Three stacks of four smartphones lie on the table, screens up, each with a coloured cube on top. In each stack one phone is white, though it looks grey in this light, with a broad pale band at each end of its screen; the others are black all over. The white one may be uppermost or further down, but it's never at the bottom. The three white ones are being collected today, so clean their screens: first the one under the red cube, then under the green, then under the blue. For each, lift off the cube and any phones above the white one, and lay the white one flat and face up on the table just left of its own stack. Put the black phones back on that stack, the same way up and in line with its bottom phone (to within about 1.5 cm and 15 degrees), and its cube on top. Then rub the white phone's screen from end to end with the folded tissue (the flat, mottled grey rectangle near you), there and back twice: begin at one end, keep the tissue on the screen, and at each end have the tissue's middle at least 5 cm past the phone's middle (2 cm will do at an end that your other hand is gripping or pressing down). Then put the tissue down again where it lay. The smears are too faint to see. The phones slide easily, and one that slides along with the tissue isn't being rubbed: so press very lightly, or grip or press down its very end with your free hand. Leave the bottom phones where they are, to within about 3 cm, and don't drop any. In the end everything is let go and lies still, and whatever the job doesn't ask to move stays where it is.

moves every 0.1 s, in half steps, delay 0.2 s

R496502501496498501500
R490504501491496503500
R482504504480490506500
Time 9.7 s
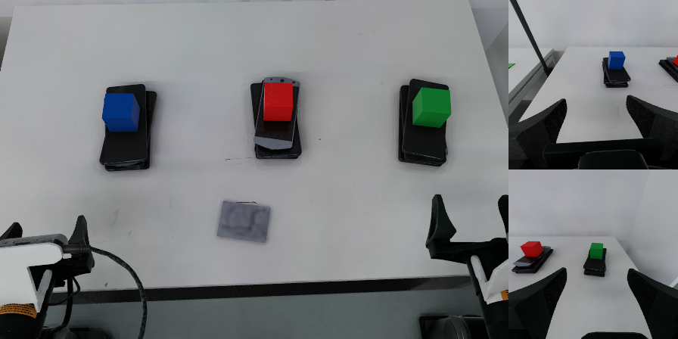C566 R573643306501522598600501499094 L422653299491540591599497511094

R475502505470486507500
R466492508466482508500
R463488511463482508500
R463484517460484505500
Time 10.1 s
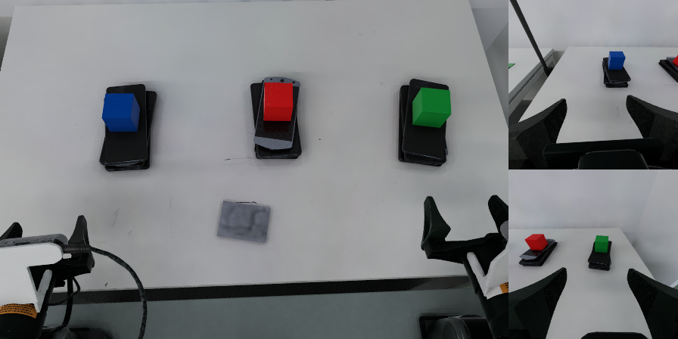C566 R570645306495534594600504504094 L422653299491540591599497511094

R462482521459484504500
R456478527459486504500
R450476532458486503500
R445474541459488501500
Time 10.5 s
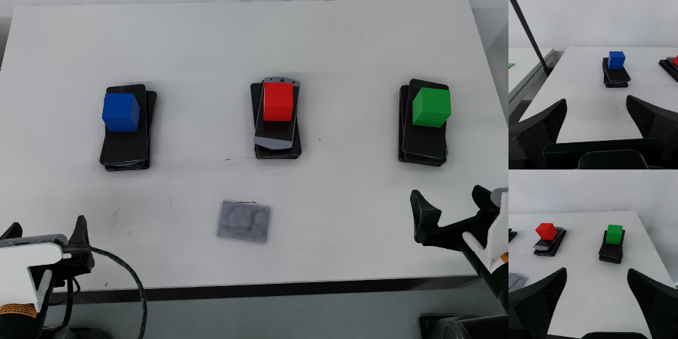C566 R564644309485554583599509512094 L422653299491540591599497511094

R443474548459492498500
R457480536469494497500
R457482539473496496500
R454484542475496494500
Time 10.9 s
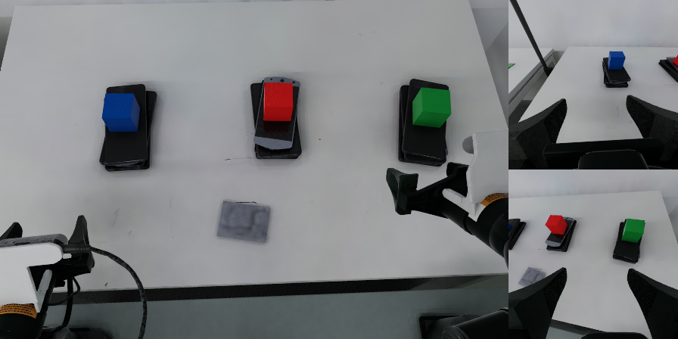C566 R556640314479570569598514516094 L422653299491540591599497511094

R447478546475498494500
R446480548477500494500
R446482548479500493500
R449482548482502493500
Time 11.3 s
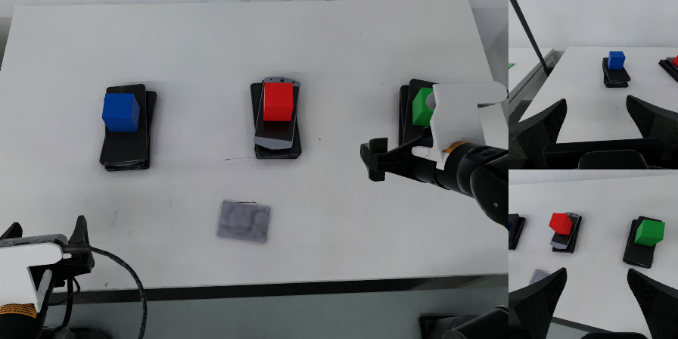C566 R546639324479581554598515515094 L422653299491540591599497511094

R449484548483502491500
R449484545486502491500
R452484542487502493500
R452484542490504493500
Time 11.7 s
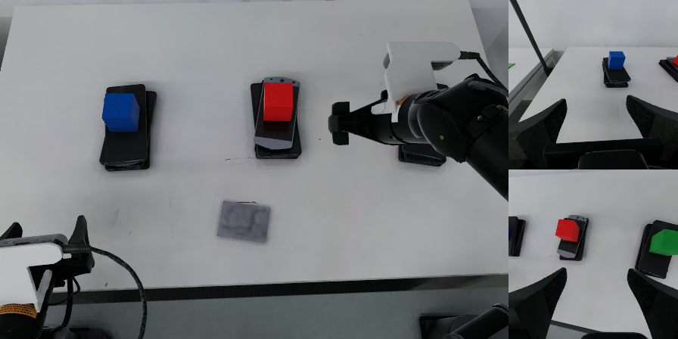C566 R535638334482587545598514512094 L422653299491540591599497511094

R452484542490506493500
R454482539493506493500
R454482539493506493500
R456480538494506494500
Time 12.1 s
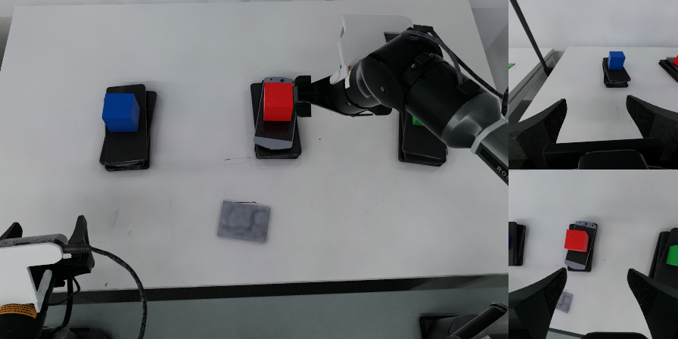C566 R524641344484591539599513509094 L422653299491540591599497511094

R463478534497508494500
R480472517499506496500
R489466511501506496500
R491462508
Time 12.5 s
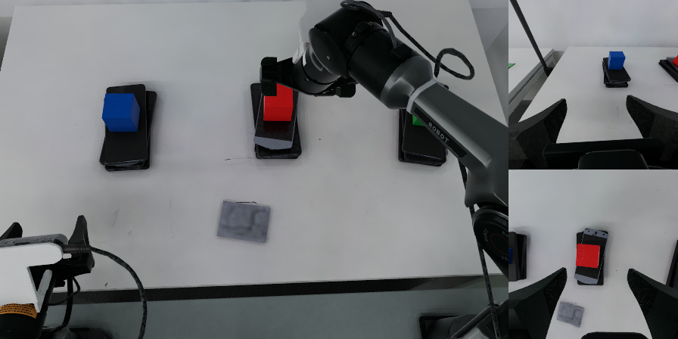C566 R514645353487593534599512505094 L422653299491540591599497511094

R493458507503504497500
R499458504
R503454500503504497500
R506450497
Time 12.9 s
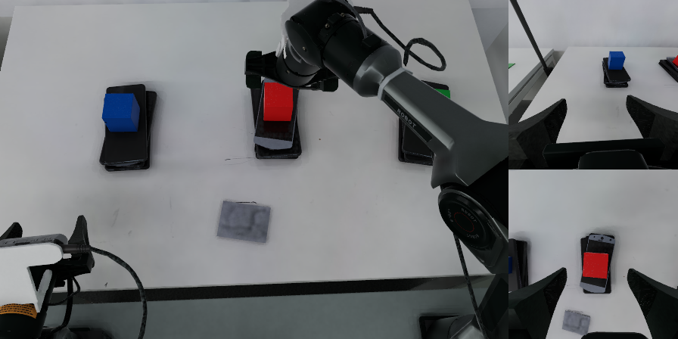C566 R509648357489594533599511503094 L422653299491540591599497511094

R506448494
R506446494
R507446496506502497500
R509444494504504496500
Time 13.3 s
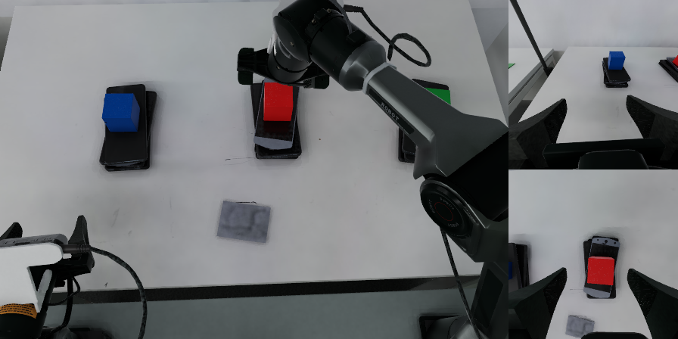C566 R507649359489594532599511501094 L422653299491540591599497511094

R514442489506502497500
R518440485
R521438485506500497500
R521438485506500497500
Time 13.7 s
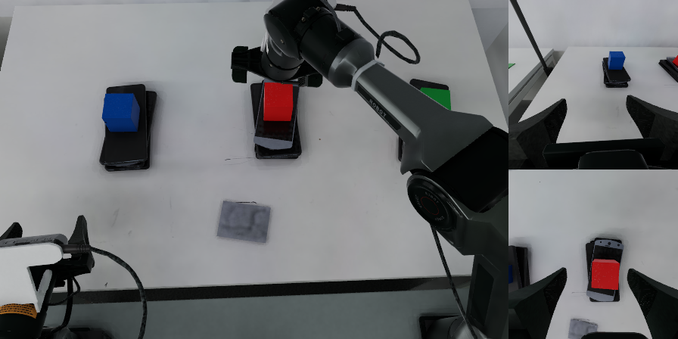C566 R505651361490594532599510500094 L422653299491540591599497511094

R521438485506500497500
R520438483507500499500
R517440486506500500500
R511450492507500501500
R507472496
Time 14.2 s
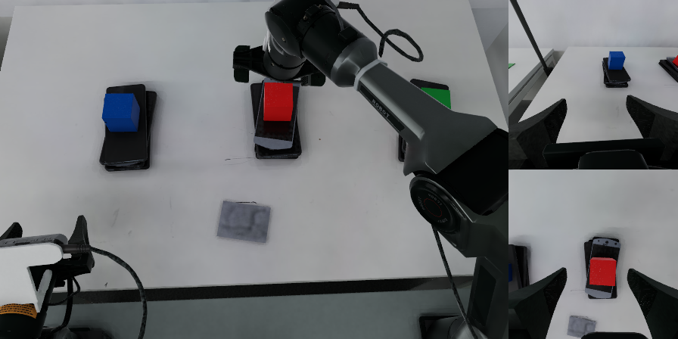C566 R506648360491594532600509500094 L422653299491540591599497511094

R501490499
R500498500
hold
hold
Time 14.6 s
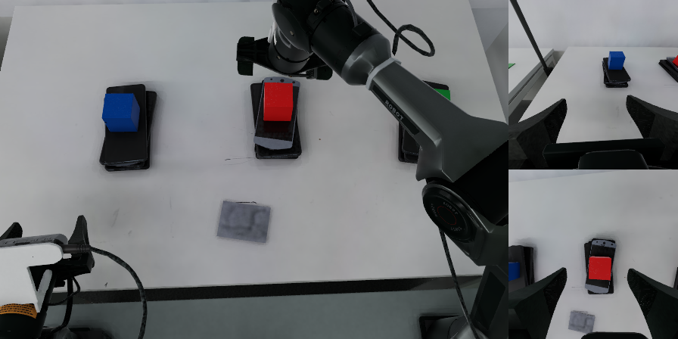C566 R507643359491593534600510500094 L422653299491540591599497511094

R501532499494502494495
R503560500489502489495
R504576499486504486490
R504580499485504487490
R503570497487504490491
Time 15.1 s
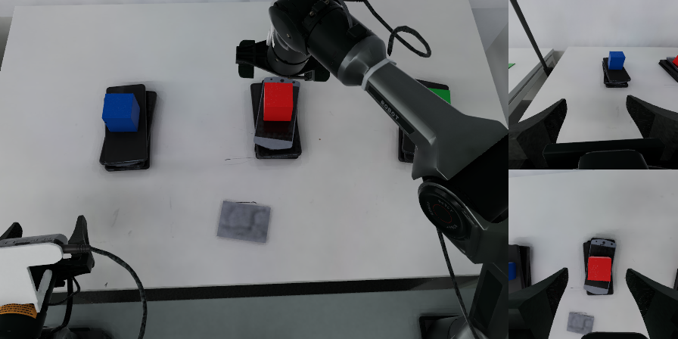C566 R507646359493594533600507500088 L422653299491540591599497511094

R504558496489502491495
R506548497493502493500
R503540497494502494500
R501530499496502496500
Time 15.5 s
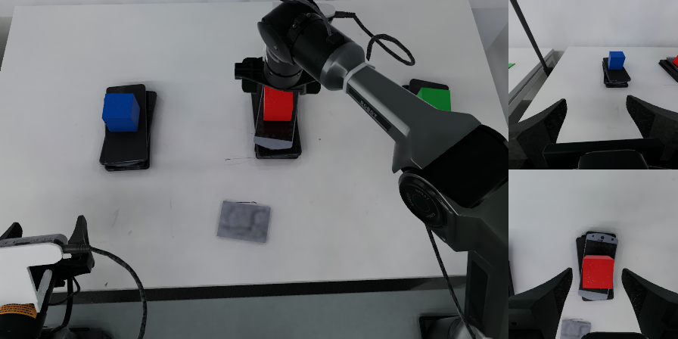C566 R508656359499596527600501499077 L422653299491540591599497511094

R500526500
R500526500
R501528501
R501530499
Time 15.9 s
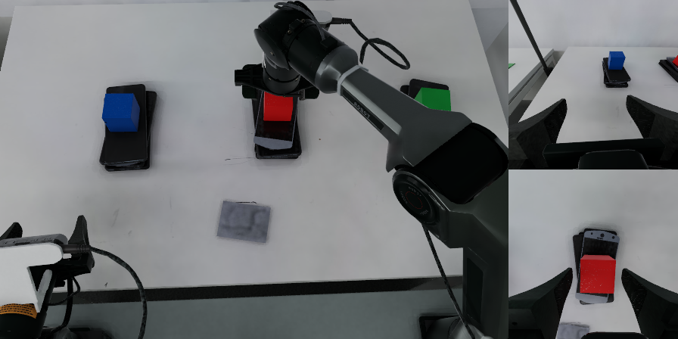C566 R508659359501597525600500499077 L422653299491540591599497511094

R501528499
R501522499499504499495
R501516499499502499495
R501512499499502499490
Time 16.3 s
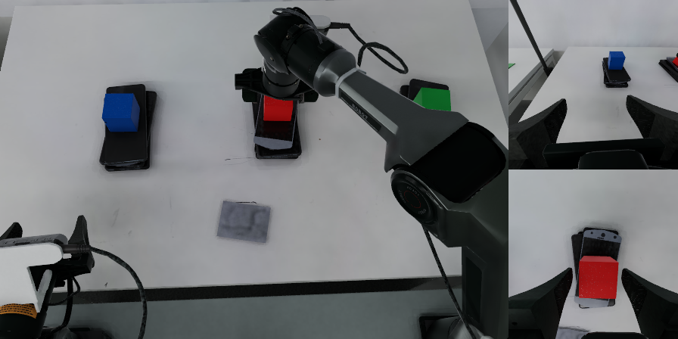C566 R508662359501597525600499499076 L422653299491540591599497511094

R503512497497502500490
R503512497497502500490
R501512499499502499490
R500510497499502499490
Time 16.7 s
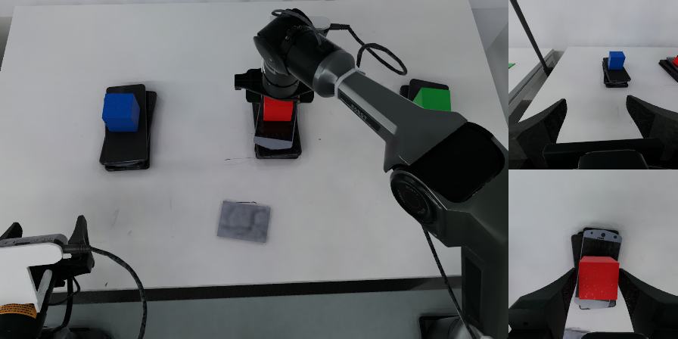C566 R508662359501597525600499499064 L422653299491540591599497511094

R501506499500502500490
R501504499500502500490
R500500500500500500490
R500500500500500500490
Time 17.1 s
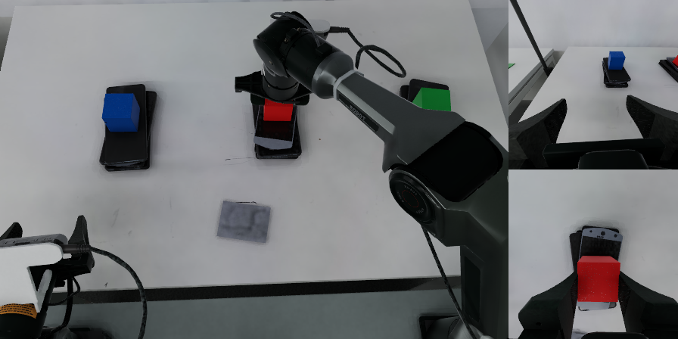C566 R508664359501597524600499498049 L422653299491540591599497511094

R501500501500500500495
R501500501500500500495
R500500500500500500495
R500500500500500500505
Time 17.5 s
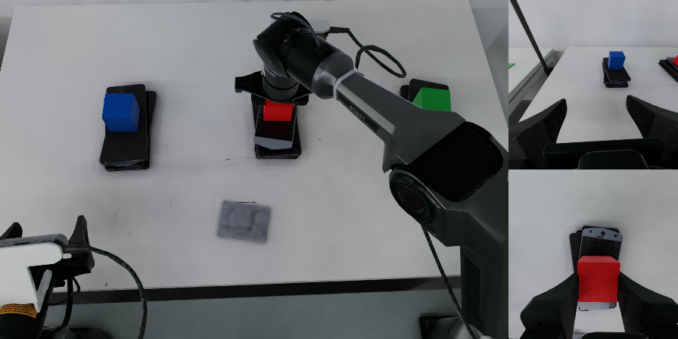C566 R508664359501597525600499498048 L422653299491540591599497511094

R500500500
hold
R500476497
R501454493
R506452463
R509458435
R510468422
R510482419
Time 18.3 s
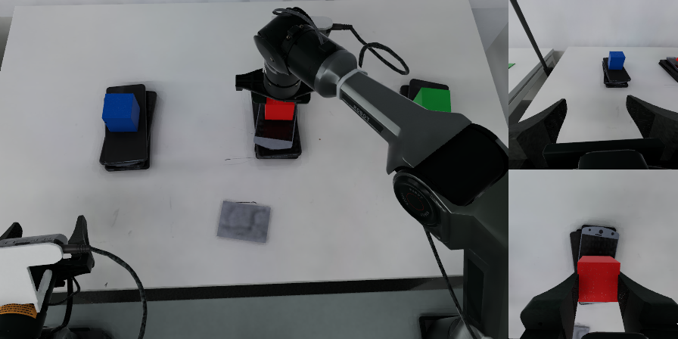C566 R509660356502597524600499498048 L422653299491540591599497511094

R512490421
R512494421
R513508422
R513520422
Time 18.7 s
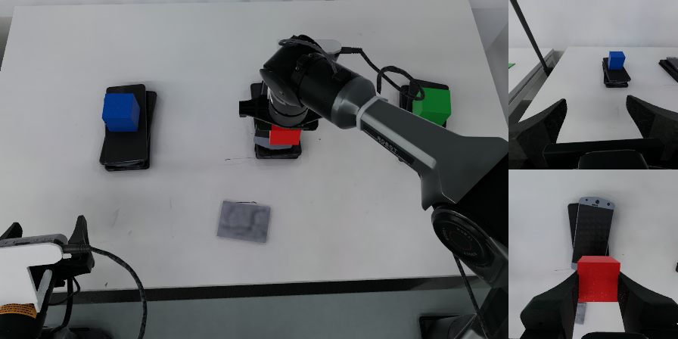C566 R510657343502597524600498499048 L422653299491540591599497511094

R512528429
R507540453
R504546476
R501550490
